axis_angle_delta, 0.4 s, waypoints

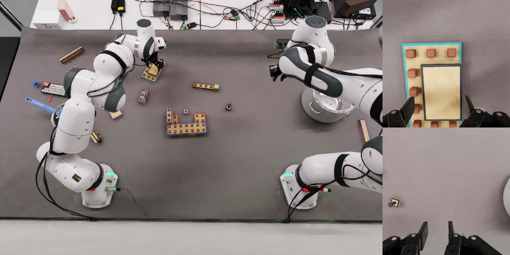R 435 -379 284, 0 0 -100, -1 -100 0, 34. L 664 276 46, -2 3 -100, -40 -91 -2, 75. Camera -154 26 1214, 34 1 -94, 1 -100 -1

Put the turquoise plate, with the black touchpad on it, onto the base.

right position: 0.0 0.0 0.0; rotation: 0.93 0.27 0.27 0.1; gripper: 3.3
left position: 0.6 -0.6 -1.7; rotation: -0.79 -0.52 0.32 2.3; gripper: 7.5
